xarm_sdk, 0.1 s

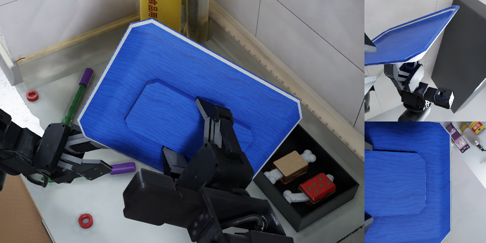R 334 -33 293, 25 96 -14, 58 -3 82, 78. L 242 48 209, 47 -74 47, -72 -64 -28, 30. Camera 90 -409 829, 35 55 -76, 85 -53 0
right.set_servo_cartesian([334.0, -33.4, 293.5, 99.6, -34.1, 160.0])
right.set_gripper_position(623)
left.set_servo_cartesian([242.0, 48.3, 209.1, -30.5, -56.9, 157.6])
left.set_gripper_position(237)

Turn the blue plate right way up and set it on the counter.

right.set_servo_cartesian([324.2, -31.4, 298.7, 96.1, -33.7, 163.4])
right.set_gripper_position(293)
left.set_servo_cartesian([240.6, 47.0, 208.4, -30.5, -56.9, 157.6])
left.set_gripper_position(238)
